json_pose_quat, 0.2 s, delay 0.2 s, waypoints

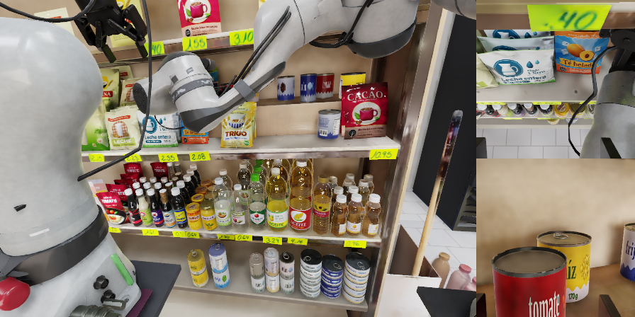R 588 182 167, 93 -36 -9, -36 -93 0, 88. L 345 362 288, 46 -1 -89, 0 -100 1, 88. Camera -195 -13 242, 90 21 -38, 18 -98 -10
{"right": {"position": [0.588, 0.182, 0.167], "rotation": [0.124, 0.725, -0.133, 0.664], "gripper": 0.088}, "left": {"position": [0.345, 0.362, 0.288], "rotation": [0.005, 0.972, 0.000, 0.237], "gripper": 0.088}}

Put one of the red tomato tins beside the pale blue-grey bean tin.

{"right": {"position": [0.618, 0.183, 0.169], "rotation": [0.118, 0.719, -0.124, 0.674]}}
